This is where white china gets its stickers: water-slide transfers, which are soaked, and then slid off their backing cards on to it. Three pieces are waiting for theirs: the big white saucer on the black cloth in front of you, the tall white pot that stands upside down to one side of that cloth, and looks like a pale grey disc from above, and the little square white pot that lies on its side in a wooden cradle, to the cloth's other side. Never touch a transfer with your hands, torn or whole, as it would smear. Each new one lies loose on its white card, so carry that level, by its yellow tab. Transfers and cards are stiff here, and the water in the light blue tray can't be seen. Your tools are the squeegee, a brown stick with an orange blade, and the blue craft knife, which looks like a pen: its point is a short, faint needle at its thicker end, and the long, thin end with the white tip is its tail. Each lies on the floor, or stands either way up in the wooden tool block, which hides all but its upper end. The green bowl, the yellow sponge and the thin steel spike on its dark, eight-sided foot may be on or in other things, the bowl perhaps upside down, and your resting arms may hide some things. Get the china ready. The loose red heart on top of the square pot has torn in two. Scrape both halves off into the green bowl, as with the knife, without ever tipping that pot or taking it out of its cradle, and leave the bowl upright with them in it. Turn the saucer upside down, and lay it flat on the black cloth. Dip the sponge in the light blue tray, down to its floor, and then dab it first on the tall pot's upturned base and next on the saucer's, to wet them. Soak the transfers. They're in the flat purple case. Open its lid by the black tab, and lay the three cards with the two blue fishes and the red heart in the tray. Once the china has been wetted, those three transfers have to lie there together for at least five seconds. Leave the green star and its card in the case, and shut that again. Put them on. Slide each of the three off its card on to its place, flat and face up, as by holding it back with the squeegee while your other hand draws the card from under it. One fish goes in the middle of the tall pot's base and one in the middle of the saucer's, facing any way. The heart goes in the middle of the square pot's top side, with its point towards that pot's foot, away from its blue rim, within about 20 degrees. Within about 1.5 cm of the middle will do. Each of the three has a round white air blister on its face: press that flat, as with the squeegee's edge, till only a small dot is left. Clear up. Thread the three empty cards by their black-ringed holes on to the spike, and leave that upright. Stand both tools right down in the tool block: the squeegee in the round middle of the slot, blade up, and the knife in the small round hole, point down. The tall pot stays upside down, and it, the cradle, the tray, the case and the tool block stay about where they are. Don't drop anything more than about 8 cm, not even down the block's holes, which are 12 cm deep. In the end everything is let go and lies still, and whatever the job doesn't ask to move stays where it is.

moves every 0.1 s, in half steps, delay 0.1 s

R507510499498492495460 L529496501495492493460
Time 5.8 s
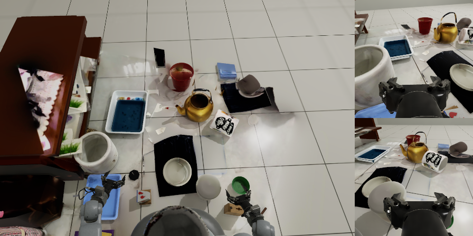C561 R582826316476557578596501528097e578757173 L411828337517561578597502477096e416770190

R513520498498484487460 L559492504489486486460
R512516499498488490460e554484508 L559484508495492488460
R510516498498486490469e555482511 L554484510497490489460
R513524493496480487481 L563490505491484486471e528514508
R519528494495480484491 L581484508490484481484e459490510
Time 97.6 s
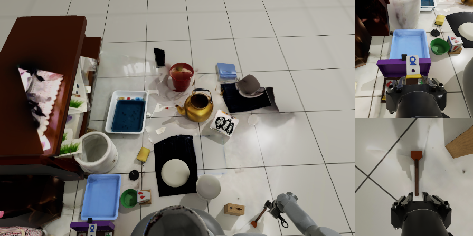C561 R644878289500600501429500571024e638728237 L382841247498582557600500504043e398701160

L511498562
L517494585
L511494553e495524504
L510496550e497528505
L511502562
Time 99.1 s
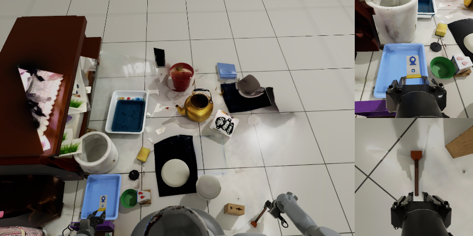C561 R644878289500600501429500571024e638728237 L388852288498582558600500504043e388729176

L501534528e506544519
L504550536e509558527
L506556544
L501536523
L501538523
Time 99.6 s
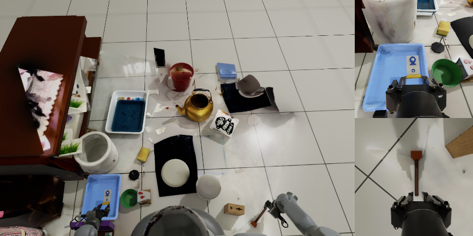C561 R644878289500600501429500571024e638728237 L389862296498582558600500504043e389742184

L505550534
L506554541
L500536525
L501532516
L502536514
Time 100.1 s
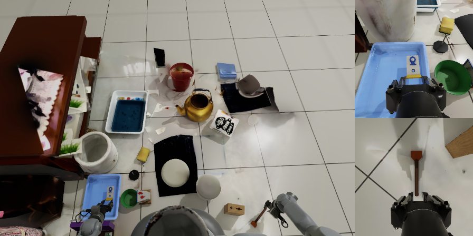C561 R644878289500600501429500571024e638728237 L390872304498582557600500504043e391751191

L504534513
L502528510
L499514506
L499512502
L501514503
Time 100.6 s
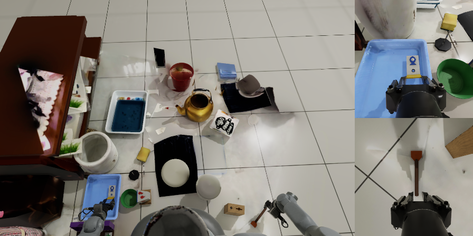C561 R644878289500600501429500571024e638728237 L390878306498582557600500504043e393756194

L502516501
L502516501
L500514500
L502514501
L502510501
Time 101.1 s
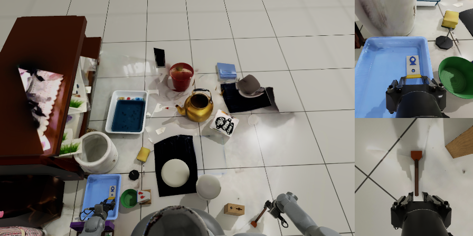C561 R644878289500600501429500571024e638728237 L390882306498582557600500504043e393758196

L502504501500502500514
L501500503500502500509
L499500502500502500506
hold
Le507504495
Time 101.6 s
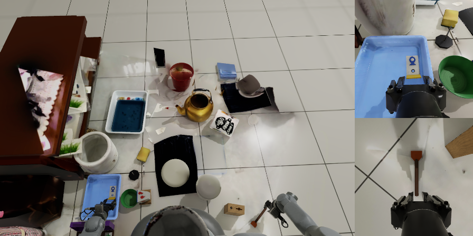C561 R644878289500600501429500571024e638728237 L391883306499582557600499503052e394759196

Le507504495
hold
hold
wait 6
L499470481
L499440463
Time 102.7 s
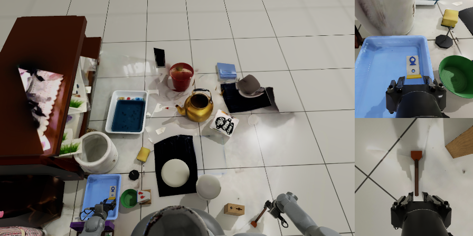C561 R644878289500600501429500571024e638728237 L390881304498582557600500503052e393755193

L494412456
L493394461
L489390460
L490392459
L485400447e504408437
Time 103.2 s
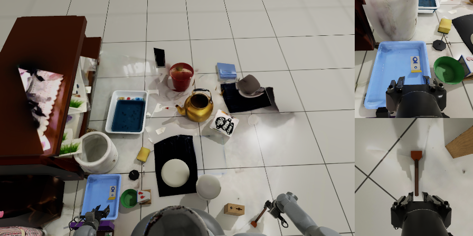C561 R644878289500600501429500571024e638728237 L387857291498582557600500504052e389736179

L483408437e515408436
L480436433
L481460441
L480472438
L487482460
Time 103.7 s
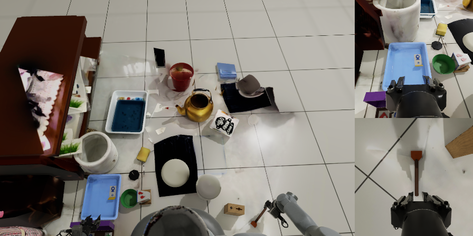C561 R644878289500600501429500571024e638728237 L381842274499582557600500503052e392718167

L485492459
L484494449
L475500426
L481500450
L479506453
